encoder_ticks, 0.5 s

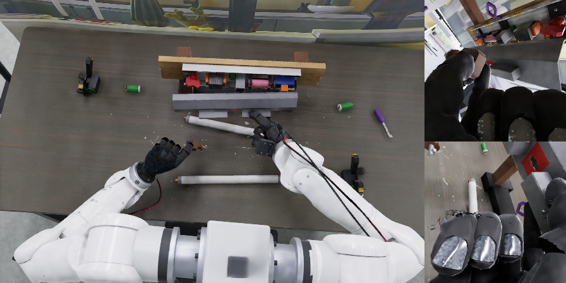R joints -79 -46 50 -134 96 19 -69, 411 -44 257, 78 58 21, -25 -2 97, 15, tips 11 -142 200, 8 -162 191, 2 -128 109, 15 -127 98, 24 -125 89. L joints 99 -42 -52 -89 80 8 76, 329 129 174, 42 -82 -40, 43 -21 88, 9, tips -5 151 185, -1 160 180, -18 123 105, -6 123 92, 0 126 80. Camera -41 48 1253, 34 1 -94, 7 -100 1
1150,1522,2612,527,3138,2270,1268,15,11,-142,200,8,-162,191,2,-128,109,15,-127,98,24,-125,89,3180,1575,1454,1030,2956,2140,2908,9,-5,151,185,-1,160,180,-18,123,105,-6,123,92,0,126,80

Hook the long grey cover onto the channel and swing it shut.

1148,1506,2624,552,3177,2259,1235,0,11,-143,199,8,-162,191,2,-128,109,15,-127,98,24,-125,89,3180,1575,1454,1030,2956,2140,2908,0,-5,151,185,-2,161,180,-18,123,105,-6,123,93,0,126,80
